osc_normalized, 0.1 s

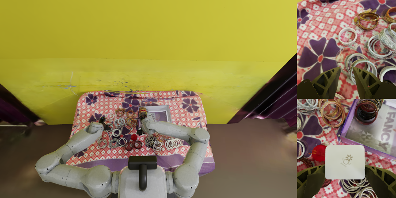R 385 -8 110, 24 13 -96, 42 -91 -2, 65. L 461 322 76, 54 -1 -84, -24 -96 -15, 23. Camera -99 -5 1279, 56 -2 -83, -1 -100 3

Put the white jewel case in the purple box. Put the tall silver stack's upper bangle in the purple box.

[0.082, -0.127, 0.025, -0.001, 0.006, -0.069, 0.41, -0.007, -0.008, -0.065, 0.006, -0.026, 0.001, 0.39]
